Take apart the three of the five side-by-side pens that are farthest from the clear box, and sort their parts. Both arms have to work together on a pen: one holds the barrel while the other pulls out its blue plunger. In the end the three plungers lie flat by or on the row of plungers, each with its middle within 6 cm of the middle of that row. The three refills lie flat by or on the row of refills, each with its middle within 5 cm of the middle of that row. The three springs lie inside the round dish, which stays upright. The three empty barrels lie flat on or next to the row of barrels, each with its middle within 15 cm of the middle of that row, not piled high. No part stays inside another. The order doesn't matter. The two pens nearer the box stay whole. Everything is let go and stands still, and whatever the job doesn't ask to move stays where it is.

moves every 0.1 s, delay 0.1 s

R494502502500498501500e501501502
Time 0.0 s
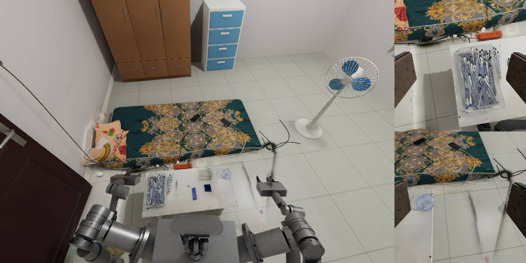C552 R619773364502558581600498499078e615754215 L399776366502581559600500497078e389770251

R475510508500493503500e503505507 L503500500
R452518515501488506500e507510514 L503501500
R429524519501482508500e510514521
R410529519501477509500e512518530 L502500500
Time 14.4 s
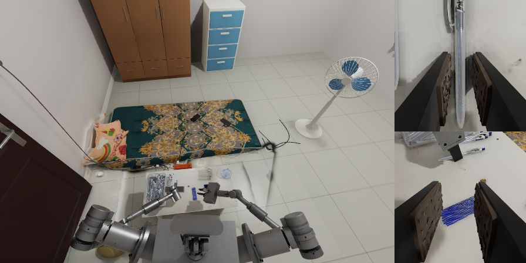C552 R510842362426562526533500594024e632770283 L462874375499595530600500503016e403772290

L500499499
hold
hold
hold
L500500500500500500491
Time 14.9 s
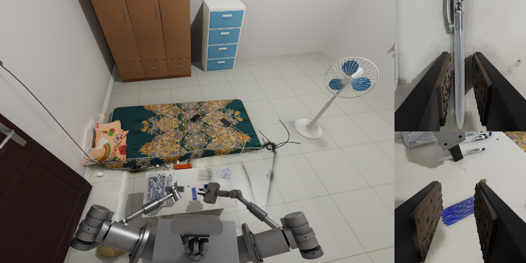C552 R510842362426562526533500594024e632770283 L462874375499595530600500503016e403772290

L500500500500500500491
hold
hold
hold
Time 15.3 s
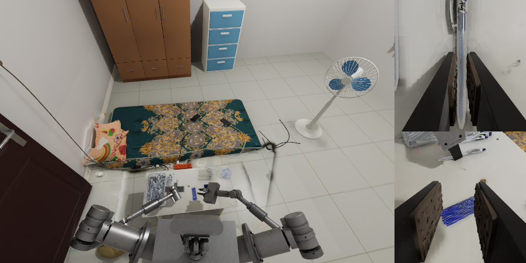C552 R510842362426562526533500594024e632770283 L462874375499595530600500503007e402772290

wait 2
L500486500
L500473500
L505466499501503502500
L511463498502506504500
L519462496503509506500
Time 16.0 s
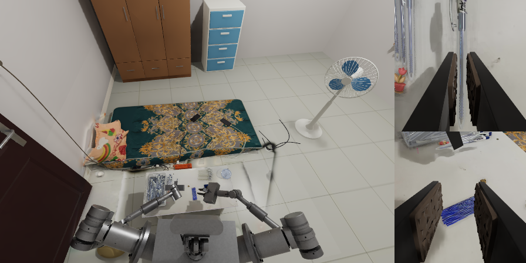C552 R510842362426562526533500594024e632770283 L464863375499595531600501500007e401772289

L525461495503512508500
L529460494504513508500
L531459495505514508500
L529461495504514509500
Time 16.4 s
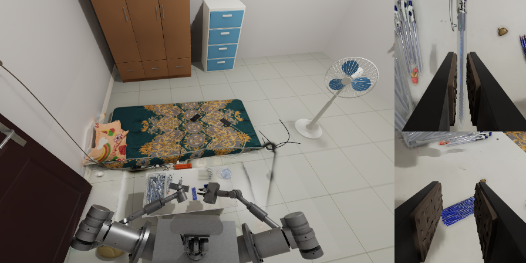C552 R510842362426562526533500594024e632770283 L472847372493593537598514483007e404772291

L530460495504514509500
L531459495504513508500
L530459495504513508500
L517476498500528514500e502491530
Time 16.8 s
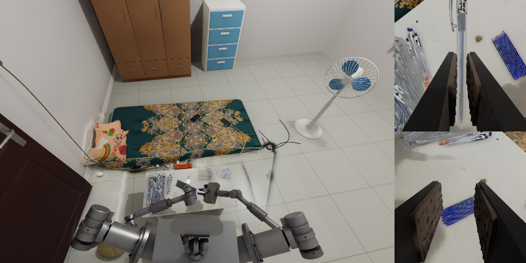C552 R510842362426562526533500594024e632770283 L484831369489589544589528465007e411770297

L505494500496543521500e487488537
L501498502495546523500
L498498503495545523500
L500499502494545523500
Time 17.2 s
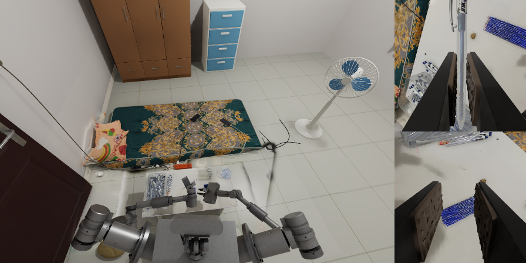C552 R510842362426562526533500594024e632770283 L489827368490589545540545420007e410765310

L499499503495545523500
L500499502495545522500
L500499502494545523500
L494494504497525513500
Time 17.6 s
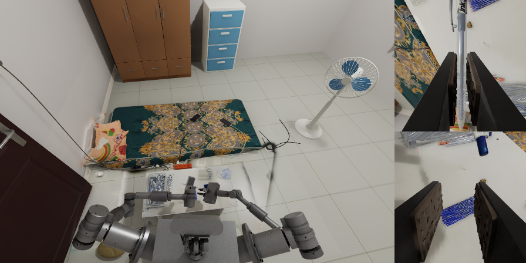C552 R510842362426562526533500594024e632770283 L488826368489589545463538415007e406758323

L489490506500505502500
L493495503
L498499501
hold
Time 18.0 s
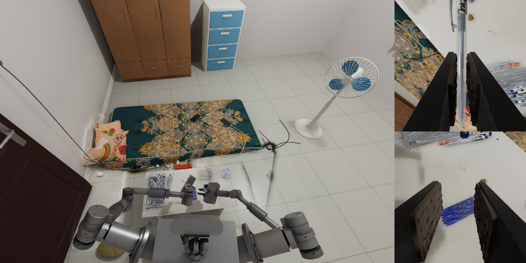C552 R510842362426562526533500594024e631770284 L486823370490588546449535421007e404755329

hold
R492495504e498499511
R478486510499499501500e495496529
R476484511e493495531
R488491506e496497516
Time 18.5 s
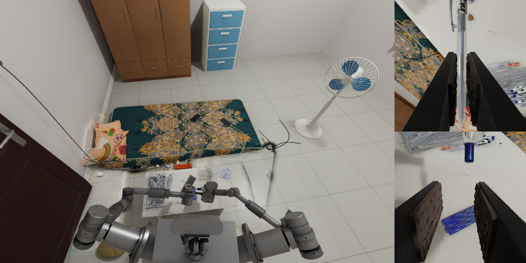C552 R504839364425561524532502595024e631770289 L486823370490588546449535421007e404755329

R497497503
hold
hold
hold
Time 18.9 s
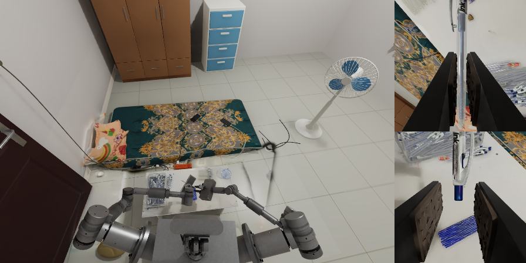C552 R502836366424561525532501595024e630769293 L486823370490588546449535421007e404755329

hold
L498499501
L497498501
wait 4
R500500500500500500476
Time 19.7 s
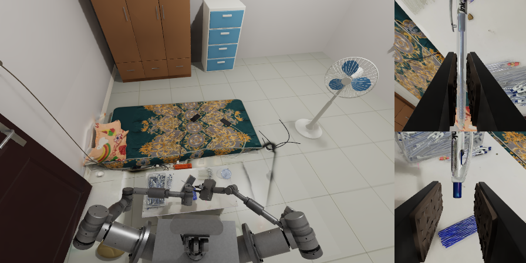C552 R502836366424561525532501595024e630769293 L486823370490588546449535421007e403755329

R500500500500500500476
R500500499500500500494
hold
hold
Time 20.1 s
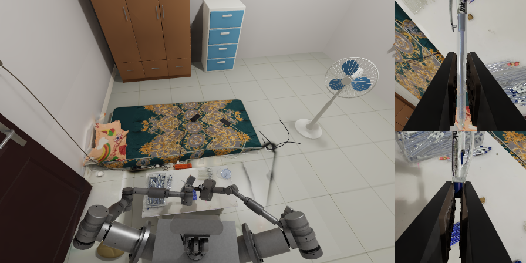C552 R502836366424561525532501595004e630769293 L486823370490588546449535421007e403754329

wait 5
L496497502
L492494503
L490494503
L490494503
L491493503
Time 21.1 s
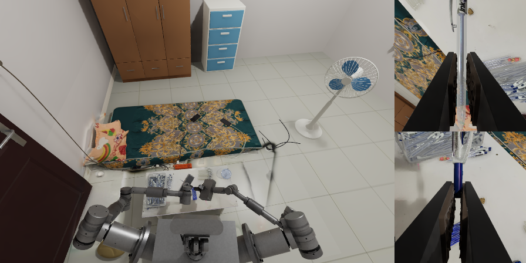C552 R502836366424560525532501595004e630769293 L483821371491588546449535421007e400754329

L490494504
L490494503
L490493503
L489492504
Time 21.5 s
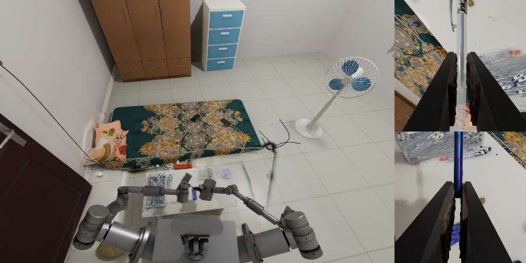C552 R502836366424560525532501595004e630769293 L479818373490588546449535421007e396753330

L489492504
L484489505
L480487507
L473482509
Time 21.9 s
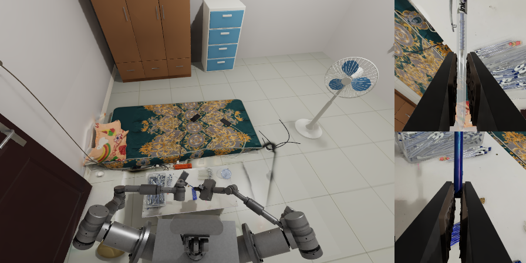C552 R502836366424560525532501595004e630769293 L473813375491589546449535421007e390751331

L470479510
L468478511
L467477511
L481487506
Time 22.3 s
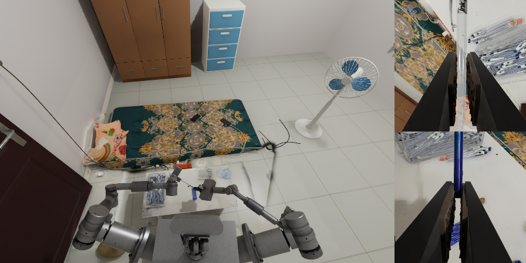C552 R502836366424560525532501595004e630769293 L460804379491589546449535421007e380748331

L494497502
hold
hold
hold
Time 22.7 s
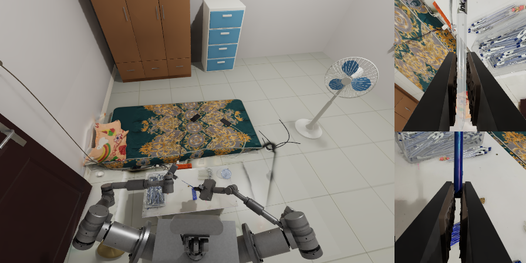C552 R502836366424560525532501595004e631769293 L456801381489588546450535421007e376746331

R516506509497503497497e504499500
R559521529491511491497e514496496
R613534547485521485497e526493490
R654537551481529481497e533490486
R597521528489518487497e520493492
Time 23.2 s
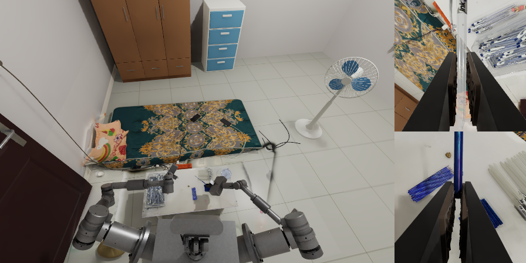C552 R536847378441576528553511584004e637767290 L456801381489588546450535421007e376746331

R601516519489519487497e519492492
R627515516485526485497e523490490
R602508512491520488497e519491492
R540503502497508495497e508496496
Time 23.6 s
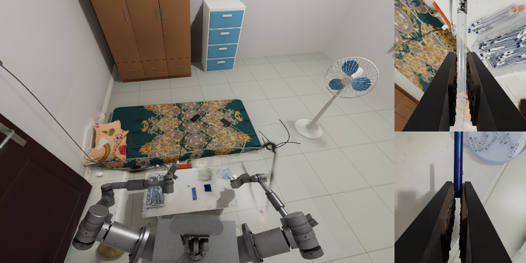C552 R586855387468591527580511559004e646763287 L456801381489588546450535421007e376746331

R506500500
hold
hold
hold
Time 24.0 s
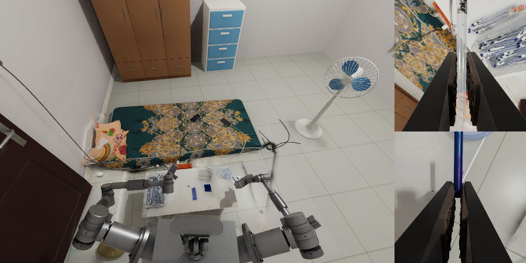C552 R592856386472592526583510555004e648763286 L456801381489588546450535421007e376746331

R489503499500496500497e496501506
R461512497499485499497e484504520
R429521493500472496497e467507538
R410524491502462493497e454505550
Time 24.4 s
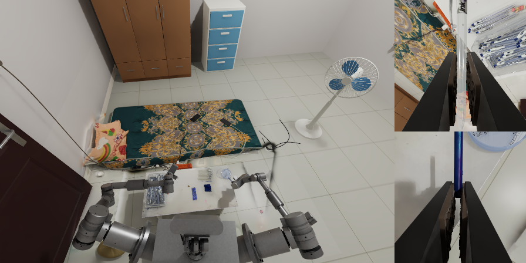C552 R580859386469593521573508568004e643763292 L456801381489588546450535421007e376746331

R409522491503456490497e445499556
R420516496505454488497e442493556
R437509503507458487497e446488549
R458503507507467488497e456487537
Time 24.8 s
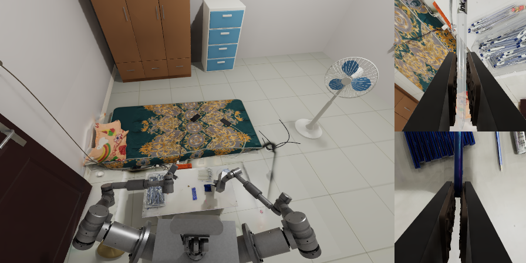C552 R545868383476597507517497598004e623763313 L456801381489588546450535421007e376746331

R478500508505480493497e474491521
R491500504502493497497e490496508
hold
hold
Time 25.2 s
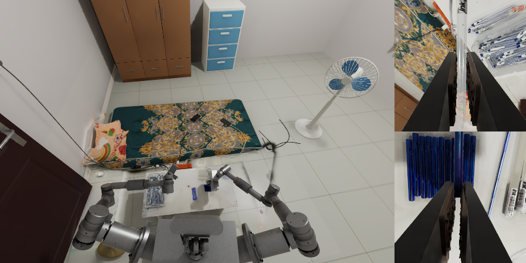C552 R536868385483598508492491599004e612759322 L456801381489588546450535421007e376746331

hold
hold
R501503500e499501499
R500509500e496502498
R500511500e494502498
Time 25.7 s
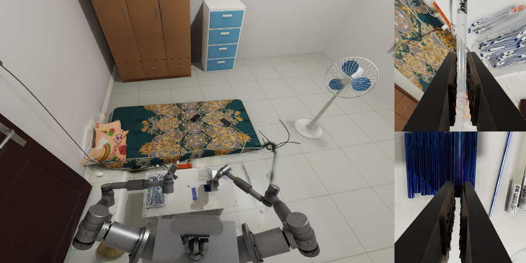C552 R536869385484598508492491599004e611759322 L456801381489588546450535421007e376746331

R500505500e498501499
hold
hold
hold
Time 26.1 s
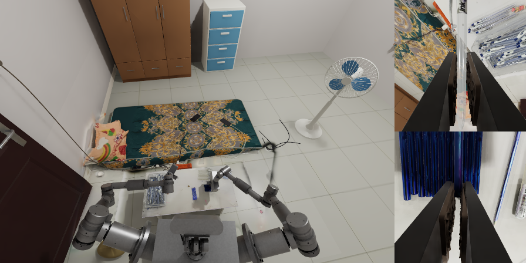C552 R537872385484598507492491599004e610760322 L456801381489588546450535421007e376746331

hold
R499500500500500500515
R499500500500500500515
R500500500500500500508
hold
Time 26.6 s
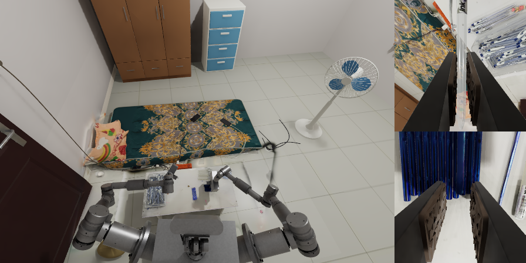C552 R536871385484598507492491599018e610760322 L456801381489588546450535421007e376746331

hold
hold
R500491500
R500482500
R500475500
